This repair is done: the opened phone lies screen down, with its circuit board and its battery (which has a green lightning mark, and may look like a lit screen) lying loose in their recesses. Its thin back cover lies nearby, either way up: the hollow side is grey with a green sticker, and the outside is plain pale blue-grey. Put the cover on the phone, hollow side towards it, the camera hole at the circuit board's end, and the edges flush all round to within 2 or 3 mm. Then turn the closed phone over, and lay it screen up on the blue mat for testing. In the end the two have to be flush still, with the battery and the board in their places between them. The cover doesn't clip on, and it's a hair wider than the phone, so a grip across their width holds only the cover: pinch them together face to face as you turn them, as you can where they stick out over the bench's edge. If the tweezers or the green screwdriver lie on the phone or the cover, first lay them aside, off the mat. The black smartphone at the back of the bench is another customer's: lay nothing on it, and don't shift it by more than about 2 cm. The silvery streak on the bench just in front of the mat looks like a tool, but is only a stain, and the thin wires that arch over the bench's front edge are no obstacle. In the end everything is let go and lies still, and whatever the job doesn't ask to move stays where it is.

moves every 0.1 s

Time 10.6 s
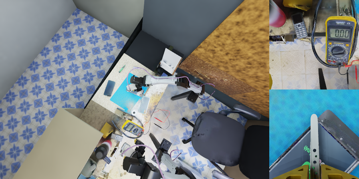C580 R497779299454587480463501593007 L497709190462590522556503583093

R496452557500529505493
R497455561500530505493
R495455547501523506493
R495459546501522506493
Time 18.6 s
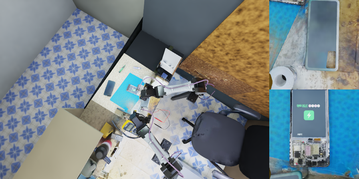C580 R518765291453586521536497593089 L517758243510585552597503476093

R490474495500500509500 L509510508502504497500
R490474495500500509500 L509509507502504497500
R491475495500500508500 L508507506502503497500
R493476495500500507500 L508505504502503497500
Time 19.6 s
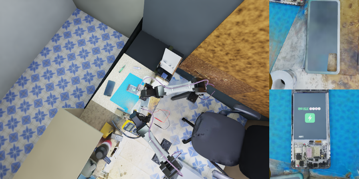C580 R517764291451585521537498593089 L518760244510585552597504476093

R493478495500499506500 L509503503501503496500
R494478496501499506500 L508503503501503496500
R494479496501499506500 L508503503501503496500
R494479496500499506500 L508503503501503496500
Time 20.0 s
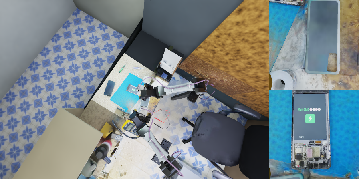C580 R517764291451585521537498593089 L518760244510585552597504476093

R494479496500499506500 L509503503501503496500
R494479496500499506500 L509503503501503496500
R494479495500499506500 L507502503501503497500
R494479496500499506500 L507502503501502498500
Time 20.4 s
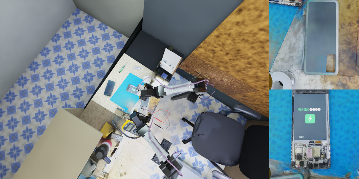C580 R517764291451585521537498593089 L518760245511584553597502475093

R494479496500499506500 L506502502501502498500
R494479495500499506500 L506502502501502498500
R494479495500499506500 L505502502501502498500
R494479496500499506500 L505502502501502498500
R494479496500499506500 L505502502501502498500
R494479496500499506500 L505502502501502498500
R494479496500499506500 L505502502501502498500
R494479496500499506500 L505502502
R494481496500500505500 L504502501
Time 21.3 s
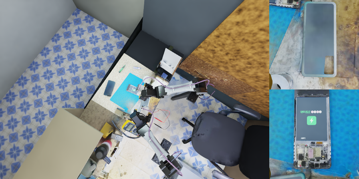C580 R517761290449583521536499593089 L519761245513584553597501474093

R495486497500500504500 L503501500
R496493499
R496496500
R497496500
R496496500
R488508504
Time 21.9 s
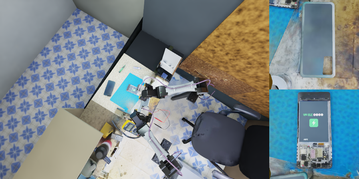C580 R517760290448583521536499593089 L520761245514584553596501473093

R480520508
R475528510
R472542511
R474550514500500497500
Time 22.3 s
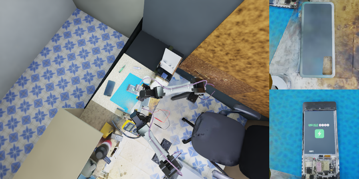C580 R511763290444581521536501593089 L520761245514584553596501473093

R477549516500500497500
R481538513
R484532510
R486530507
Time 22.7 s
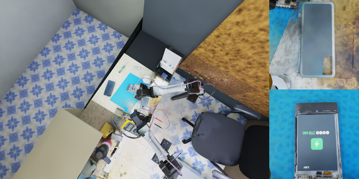C580 R506771293445580522538500593089 L520761245514584553596501473093

R488531506
R491533507499499497500
R493532507499499496500
R494530507499499496500
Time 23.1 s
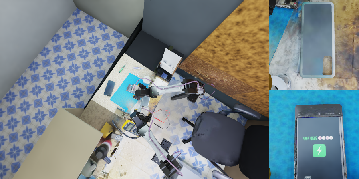C580 R504774293444580522538500593089 L520761245514584553596501473093

R494529506499499497500
R495529506499499497500
R496531506499499496500
R497529506499499496500
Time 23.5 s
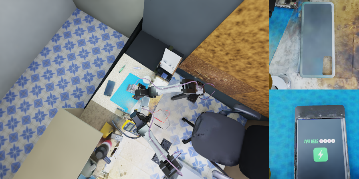C580 R503776293444580522538501593089 L520761245514584553596501473093

R498527506499499496500
R498524506499499496500
R498523506499499496500
R499523506499499496500
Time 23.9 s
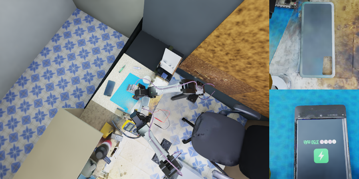C580 R502776293444580522538501593089 L520761245514584553596501473093

R499524506499499496500
R500524506499499496500
R500524506499499496500
R500525506499499495500
R501525506499499495500
R501525506499499495500
R501525506499499495500
R501525506499499495500
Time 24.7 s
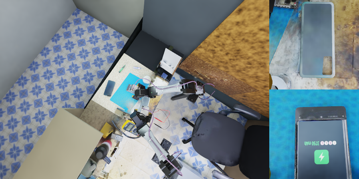C580 R502777294444579522538501593089 L520761245514584553596501473093

R501525506499499495500
R501522505499499495500
R501514502499499497500
R499504499
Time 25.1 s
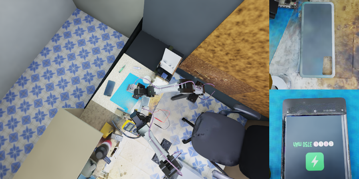C580 R502782296447582522538500593089 L520761245514584553596501473093

R500502497
R500502498
R500502498
R500502498
R500502498
R500502498
R500502498
R500501498
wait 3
R501503499
R501504499
R501504499500499500466
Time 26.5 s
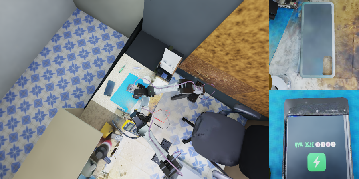C580 R502782295446582521537500593081 L520761245514584553596501473093

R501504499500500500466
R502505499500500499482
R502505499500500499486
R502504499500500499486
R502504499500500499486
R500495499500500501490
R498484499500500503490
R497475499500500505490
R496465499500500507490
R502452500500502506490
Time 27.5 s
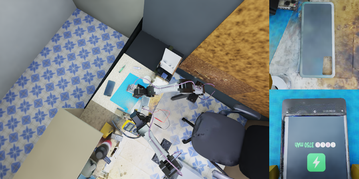C580 R502782295446582521537500593070 L520761245514584553596501473093

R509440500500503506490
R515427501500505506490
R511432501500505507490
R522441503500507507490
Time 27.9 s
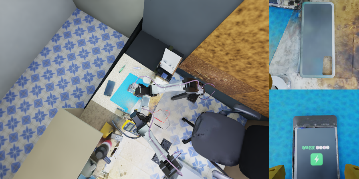C580 R504769295444580521538503592057 L520761245514584553596501473093

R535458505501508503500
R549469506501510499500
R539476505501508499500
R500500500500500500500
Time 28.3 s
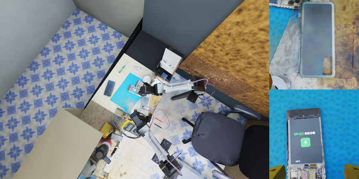C580 R513762297445580524543503590056 L520761245514584553596501473093

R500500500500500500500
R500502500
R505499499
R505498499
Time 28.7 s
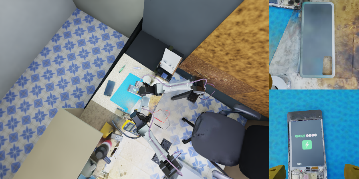C580 R511763297445580523543503590056 L520761245514584553596501473093

R505498499
R501509498500499499515
R496519496501498498515
R492530496501498498526
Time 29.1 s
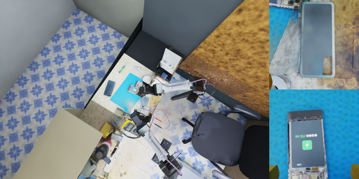C580 R511765297445580523542502591075 L520761245514584553596501473093

R489536496501497497518
R490525496501498499509
R489515496500498501505
R487508495500498503500
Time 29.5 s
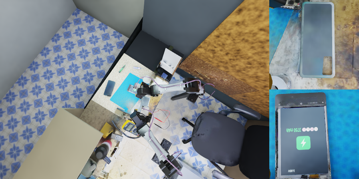C580 R510776296450583523541499591090 L520761245514584553596501473093

R487508495500498503500
R490511495500498502500
R492511495
R493506495
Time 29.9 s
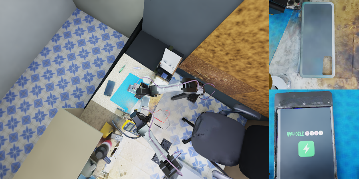C580 R508780296449583523540499592091 L520761245514584553596501473093

R493504495
R492504496
R492506496
R493508497
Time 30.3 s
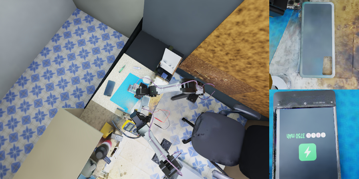C580 R507782296449583523540500592091 L520761245514584553596501473093

R494505497
R495502497
R496502497
R497502497
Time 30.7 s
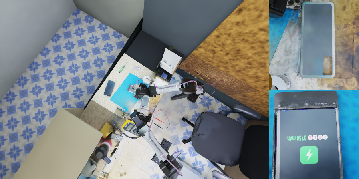C580 R507782296448582522540500592091 L520761245514584553596501473093

R497502497
R497502497
R497502497
R497502497
R497502497
R498502497
R499502497
R500502497
R500502497
R500502497
R500502497
R500502497
R500502497
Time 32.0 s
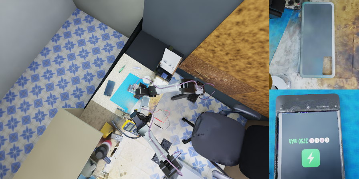C580 R506782296447582522539500592092 L520761245514584553596501473093

R500502497
R501502498
R501502499
R501502499
R501502499
R501502499
R501502499
R501502499
R501503498
R500504497
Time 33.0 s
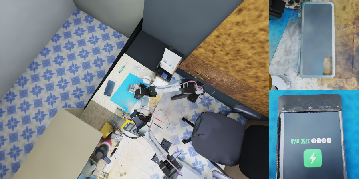C580 R505782295447582522539500592092 L520761245514584553596501473093

R500504497500499499463
R501504498500500499463
R503504499500500499481
R503504500500500499486
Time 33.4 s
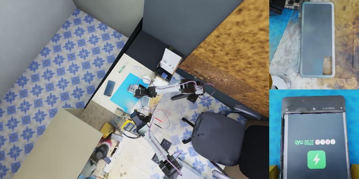C580 R505782295446581522539500592070 L520761245514584553596501473093

R503504500500500499486
R503504500500500498486
R502494500500500500490
R500484501500500502490
R499475501500500504490
R498466502500500506490
R505453502500502506490
R511440503500503505490
R517428504500505505490
R527427505500507506490
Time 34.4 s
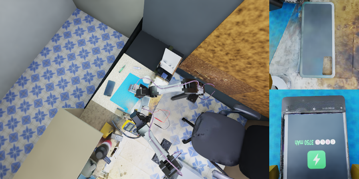C580 R507775294446582522539501592070 L520761245514584553596501473093

R536435507500509506490
R545447509501510504490
R549462511501511502490
R550472513502511502490
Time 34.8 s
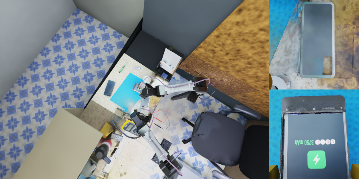C580 R519765294448582523544502590070 L520761245514584553596501473093

R551477513502511503490
R537476512503509504490
R535474512503509506490
R536474512503509507490
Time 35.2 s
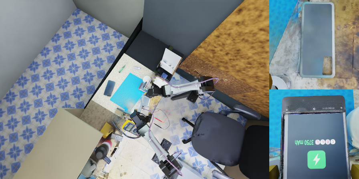C580 R533766295452584526548500588070 L520761245514584553596501473093

R545476513503510506490
R531475512502509507490
R530475512503509508490
R536479512503509507490
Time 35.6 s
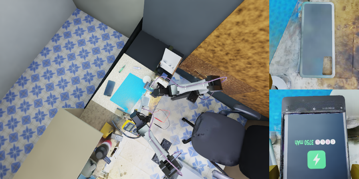C580 R544765296453584528552500585070 L520761245514584553596501473093

R547483512503510505490
R534481511503509506490
R532486512503510506490 L503510510
R536495513503510505490 L507521521
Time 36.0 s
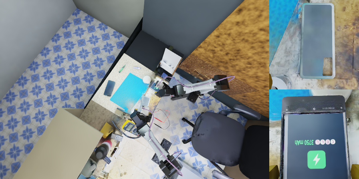C580 R555765297455584530556501583070 L520761247514583554596502472093

R541502513503510503490 L508529527
R531506512503510505490 L508537529498499499500
R519508511504510506490 L504538528
R513510511504509507490 L501534527499497501500
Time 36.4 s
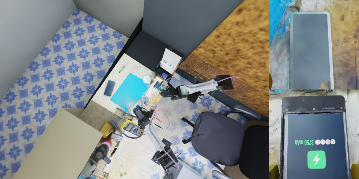C580 R565772298459585533560498580070 L525771255518583552595499469093

R507504510504508508490 L497523521500497502500
R504505510503508507490 L494518517501497503500
R503506510503507507490 L493515515501496503500
R504509510504507506490 L494517515500497503500
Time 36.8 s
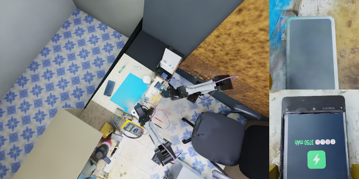C580 R567776298459585534563500578070 L526776259518583553595500469093

R507509510504507504490 L496518512499497502500
R505505510504506504490 L495516511499497502500
R502500510504506505490 L493511509500497502500
R502499510504505505490 L493510508500497502500
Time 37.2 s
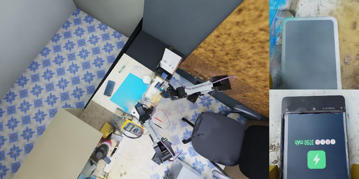C580 R568780298459585534564500577070 L527780261518583553595500469093

R503501510504505505490 L494510508500497502500
R504500510504505504490 L495510507499497502500
R504501510504505504490 L495512506499497502500
R503502509504504503490 L495513505499497502500
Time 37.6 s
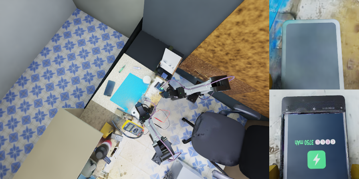C580 R567781298458584535565501576070 L527781262517583554595501469093

R505502509504504503490 L494512504499497501500
R506501509504504502490 L495511503498497501500
R508500508503503501490 L495510502498498501500
R509500507503503500490 L495509501498498501500
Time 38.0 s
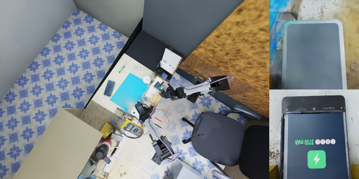C580 R567782299456582536565501576070 L527782262517583554595501469093

R509500507503503500490 L495508502498498501500
R509500507503503500490 L495508502498498501500
R509500507503503500490 L495508502498498501500
R509500507502503500490 L495508502498498501500
R509499507502503500490 L495507502498498501500
R509499507502503500490 L495505502499498502500
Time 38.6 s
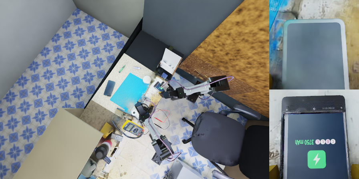C580 R567782299456582537565501576070 L526783263517583554595501469093

R509499507502503499490 L496505501
R509499507502503499490 L498505500
R509499506502503499490 L498505500
R509499506502503499490 L498504499
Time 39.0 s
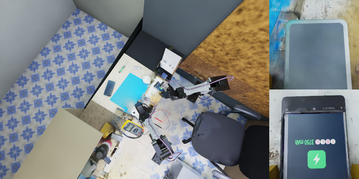C580 R567782299456582537565501576070 L526783263516583554595502470093

R509499506502503499490 L498504499
R509499507502503499490 L499504499
R509499507502503499490 L499505499
R508499506502502499490 L499504499
R508499505 L499504499
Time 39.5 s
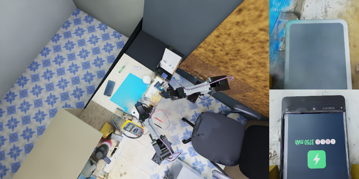C580 R567782299456582538566501575070 L526783263516583554595502470093

R507499505 L499504499
R507498505 L499504499
R507498504 L499504499
R507498504 L499504499
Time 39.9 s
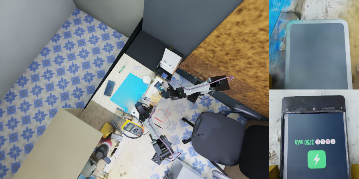C580 R567782299456582538566501575070 L526783263515583554595502470093

R507498504 L499504499
R507498504 L499504499
R507498505 L499504498
R507498504 L500504498
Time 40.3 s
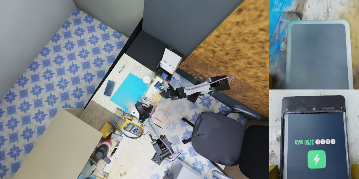C580 R568782299456582538566500575070 L526783263515583554596502471093

R505498504 L500504498
R504498503 L500504498
R504498503 L500504498
R504499503 L500505498
R504500503 L500507498
R504500503501501499523 L500507498498500499463
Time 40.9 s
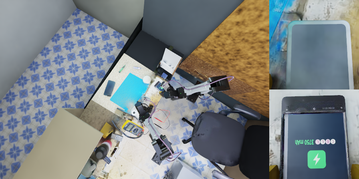C580 R568782299456582538567501575073 L525783264515583554596502471084

R504500503501501499523 L500507498498500499463
R504500503501501499517 L500507496498500500481
R504500503 L501507495497500500487
R504500503 L501507495497500500487
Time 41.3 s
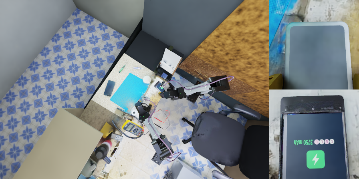C580 R568782300457581539567500574091 L525783264515582555596502471070

R503500502 L501507495497500500487
R500490502499501503500 L500497497500500501490
R497481501499501506500 L498487499502500502490
R493472501499501510500 L498478501504500503490
R490467500498500512500 L497469503506500504490
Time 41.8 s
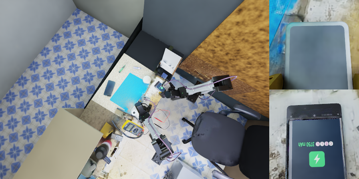C580 R567777300452579538567505574091 L525783264514582555596502471070

R497463503499500507500 L502463504506495504490
R504458505 L509457505506490503490
R508455505 L514456505505487502490
R509454512500500498500 L517463507504484501490
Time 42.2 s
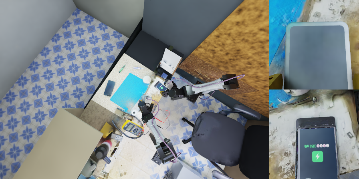C580 R569766300448577538567509574091 L529776266508582557598506479070

R513458521501500497500 L515472508503482500490
R519463527501499494500 L514478508502480500490
R515474518500497495500 L508480506503484500490
R514474517499496495500 L507478509505483501490
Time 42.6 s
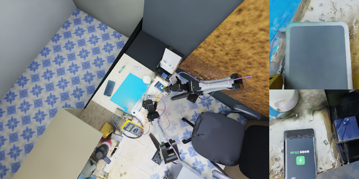C580 R574756308452578541570506571091 L535775268500584554600504493070

R514474519499495496500 L507477512506482501490
R515468526499496497500 L512477516507480502490
R510472518499495499500 L509477515507485502490
R509471517499493498500 L507477518507483501490
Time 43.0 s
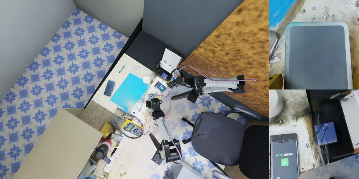C580 R580750316455579541571503570091 L542775270493585553600505506070

R511472519499493497500 L505477520507482501490
R514466526500494498500 L508478523507480501490
R508470518500494500500 L508484518505484501490
R508470516500492500500 L508490514503483501490
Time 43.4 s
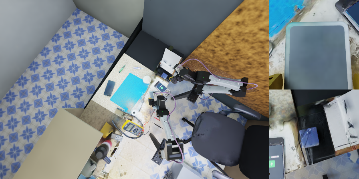C580 R585743324459581542572500570091 L547772276484582555598505521070

R510470518499492499500 L507493513502481500490
R514465526499494500500 L510492515502480500490
R508470518500493501500 L508490512502484501490
R500480505500491501500 L511491513501480501490
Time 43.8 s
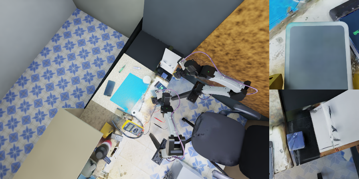C580 R590737333461582542572499569091 L552773281477582552593504535070

R495488496500491501500 L514492515500476500490
R494489496500493503500 L520493519500472500490
R493488498500495504500 L521495514500471500490
R492487499500495505500 L509495504499476501490
